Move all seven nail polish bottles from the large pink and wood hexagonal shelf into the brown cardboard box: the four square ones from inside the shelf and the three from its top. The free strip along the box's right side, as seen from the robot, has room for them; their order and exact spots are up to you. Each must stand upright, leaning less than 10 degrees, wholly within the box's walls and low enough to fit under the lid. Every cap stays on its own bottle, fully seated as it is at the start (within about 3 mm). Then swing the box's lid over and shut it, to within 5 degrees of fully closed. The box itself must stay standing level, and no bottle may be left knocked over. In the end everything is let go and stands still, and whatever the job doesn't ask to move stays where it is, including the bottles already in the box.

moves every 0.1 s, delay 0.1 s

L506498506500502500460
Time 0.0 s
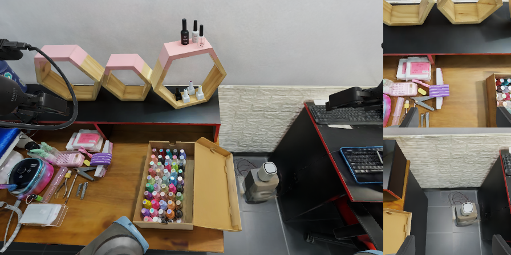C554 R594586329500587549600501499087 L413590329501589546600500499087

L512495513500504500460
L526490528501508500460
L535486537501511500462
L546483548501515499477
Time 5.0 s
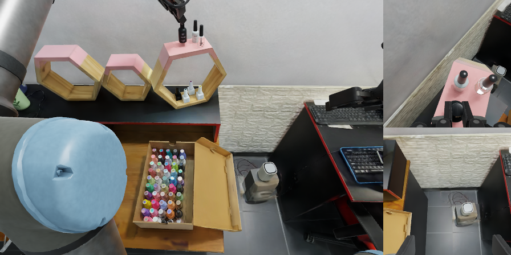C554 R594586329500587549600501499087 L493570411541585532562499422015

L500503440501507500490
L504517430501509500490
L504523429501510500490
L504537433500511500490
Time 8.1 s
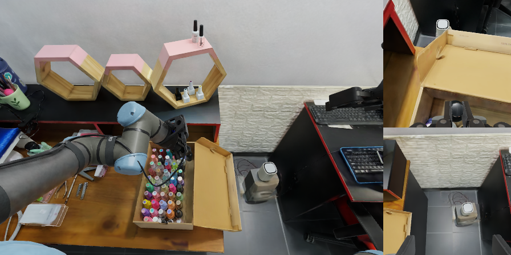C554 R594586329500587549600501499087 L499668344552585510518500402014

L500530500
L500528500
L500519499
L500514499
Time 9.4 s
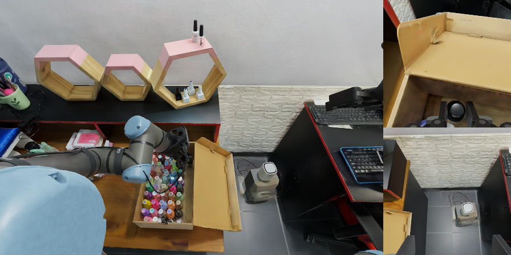C554 R594586329500587549600501499087 L499681344552585509518500402024

L494464501500499500508
L492455501500498500508
L491439506500496500508
L491430510501495500500
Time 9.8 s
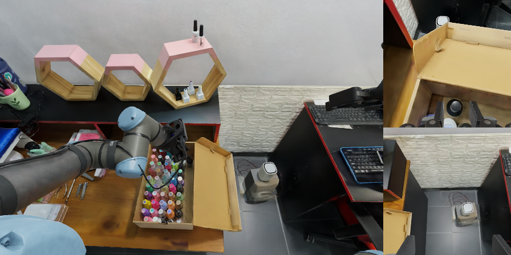C554 R594586329500587549600501499087 L497668344552585510520499402032

L494424521501494500500
L497427528501495500500
L501430537500495500500
L503432540500495500500
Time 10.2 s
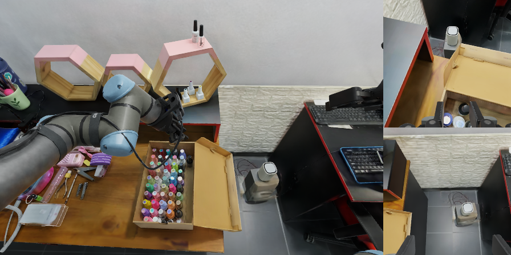C554 R594586329500587549600501499087 L495646350552585513525500403032

L504433542500494500500
L504434542500494500500
L504435542500494501500
L505435543500495501500
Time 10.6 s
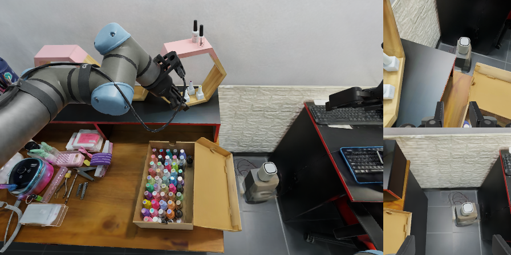C554 R594586329500587549600501499087 L496618367550585517533500406032

L505435543500495500500
L505434542500495500500
L504435542500494500500
L505435542500495500500
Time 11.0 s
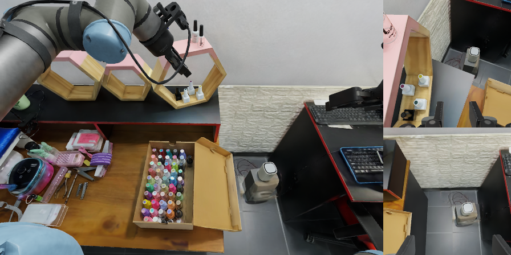C554 R594586329500587549600501499087 L498594383549585521539500408032

L504436542499495500500
L505437540499495500500
L506450534500495500500
L509463529500496500500
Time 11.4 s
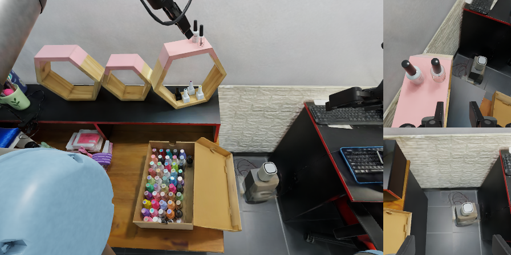C554 R594586329500587549600501499087 L499571398547585524545500411032

L513484520
L516495516500498500500
L511504507
L505501503
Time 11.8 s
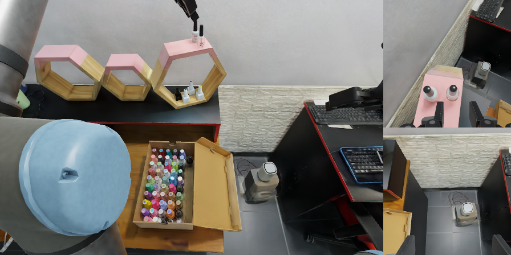C554 R594586329500587549600501499087 L503564405547585525548500412032

hold
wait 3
L504507502
L508514504
L513524507
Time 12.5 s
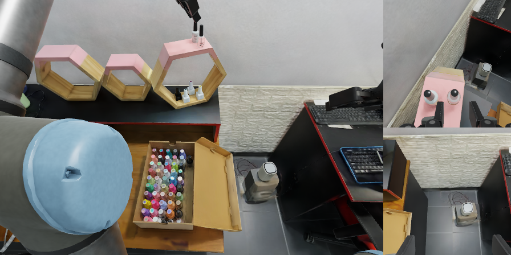C554 R594586329500587549600501499087 L505566406547585526548500412032

L515528508
L513525508
L509518506
L504510503499500500467
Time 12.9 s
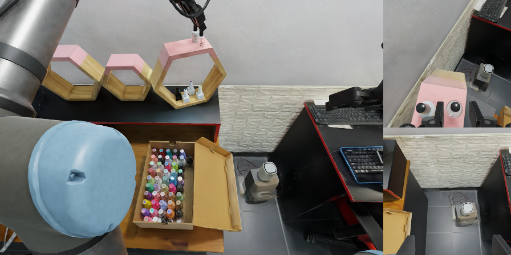C554 R594586329500587549600501499087 L509574408547585526548500412032

L502506501499500500467
L501503500499500500468
L501501501500500500483
L501501501500500500486
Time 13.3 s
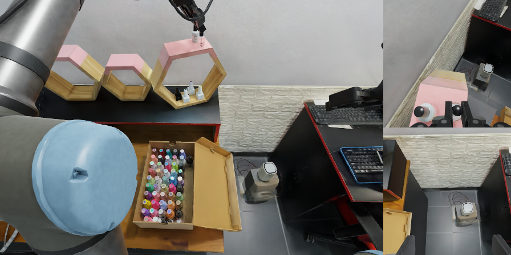C554 R594586329500587549600501499087 L510576409547585525548499412013

L500501501500500500486
L500501500500500500486
L496494498
L492487496
L487480485
L486476476501502500490
L488486458501505500490
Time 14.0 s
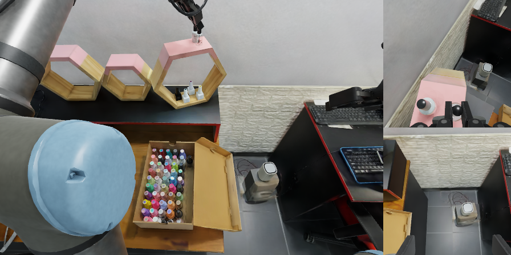C554 R594586329500587549600501499087 L508573408547585525548499412013

L491497446500507500490
L493508433500509500490
L492511430500509500490
L492518429501510500490
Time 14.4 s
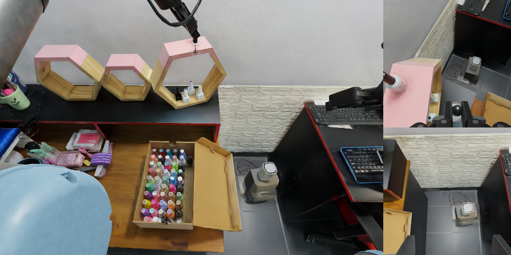C554 R594586329500587549600501499087 L504572387549585520540499408013

L492522430501509500490
L493528432501510500490
L493531434500510500490
L493537437500510500490
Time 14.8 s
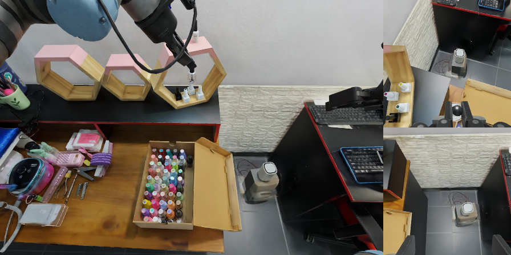C554 R594586329500587549600501499087 L502581361551585514528499404013

L493540440501509500490
L493545442501509500490
L494546444501509500490
L494548445500509500490
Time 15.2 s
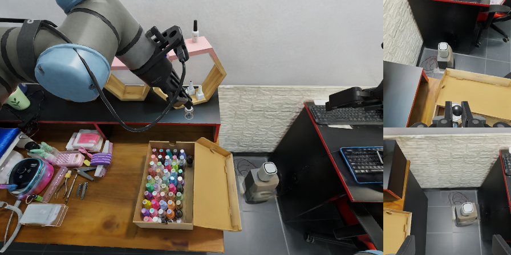C554 R594586329500587549600501499087 L500597339552585508517499401013

L494548446500509499490
L494549446500510499490
L494549446501510500490
L494549446501509500490
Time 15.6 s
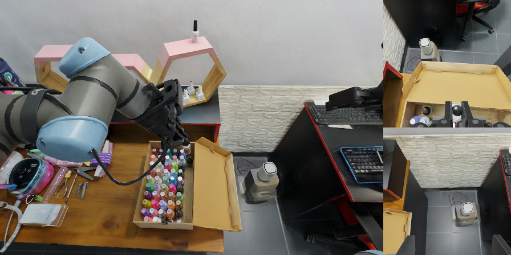C554 R594586329500587549600501499087 L498615320553585502505499400013

L494549446501509500490
L494551448500509500490
L495553450501510500490
L495552465501508500490
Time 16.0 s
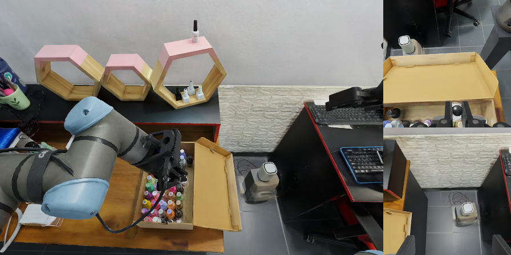C554 R594586329500587549600501499087 L496633300553585496493499400013

L497551477501508500490
L499538492500505500490
L499528496500504500490
L500512500
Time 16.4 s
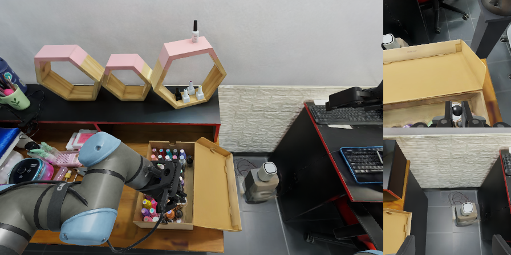C554 R594586329500587549600501499087 L495650292552585491484500401013

L500506500
hold
hold
hold
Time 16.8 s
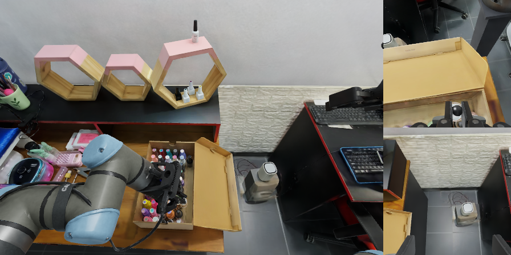C554 R594586329500587549600501499087 L495652292552585491483500401013

hold
L501507499
L501514499
L503529499
L504538500
L505543500
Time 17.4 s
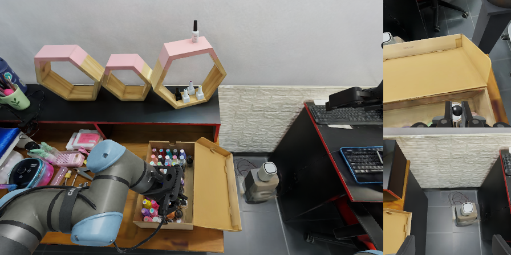C554 R594586329500587549600501499087 L496659292552585491483500401013

L504541500
L503537499
L502534499
L501529500
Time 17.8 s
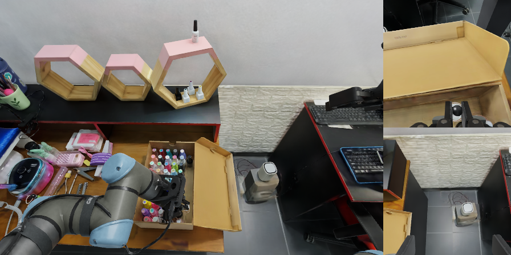C554 R594586329500587549600501499087 L497673292552585491483500401013

L500526500
L500519500
L500513499
L500506500500500500514
